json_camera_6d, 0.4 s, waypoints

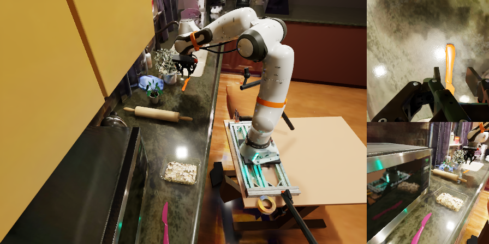R 15 -307 1283, -1 69 73, -96 -22 19, 40. Camera 841, 0 -69 -73
{"arm": {"position": [0.015, -0.307, 1.283], "rotation": [-0.287, 0.695, -0.659, -0.958, -0.217, 0.188], "gripper": 0.040}}

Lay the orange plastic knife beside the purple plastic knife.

{"arm": {"position": [0.010, -0.273, 1.377], "rotation": [-0.263, 0.701, -0.663, -0.965, -0.190, 0.183], "gripper": 0.040}}
